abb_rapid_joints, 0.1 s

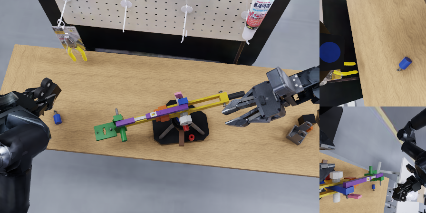R joints -73 -62 69 -100 -47 13 79, 415 -152 417, -28 78 -55, 94 33 -1, 23. L joints -12 24 7 -131 134 -86 85, 450 348 340, 68 -28 -68, 37 93 -1, 38. Camera 136 -7 1164, 36 4 -93, 11 -99 0
T_ROB_R: MoveAbsJ [-72.9,-62.1,69.1,-99.6,-47.1,12.6,78.9], vmax, fine, tool0;
T_ROB_R: g_MoveTo 23.3;
T_ROB_L: MoveAbsJ [-11.5,23.5,7.5,-131.0,134.3,-86.5,85.2], vmax, fine, tool0;
T_ROB_L: g_MoveTo 37.9;

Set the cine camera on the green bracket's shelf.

T_ROB_R: g_MoveTo 23.7;
T_ROB_L: MoveAbsJ [-9.7,27.5,7.4,-134.2,143.9,-86.4,81.6], vmax, fine, tool0;
T_ROB_L: g_MoveTo 0.0;
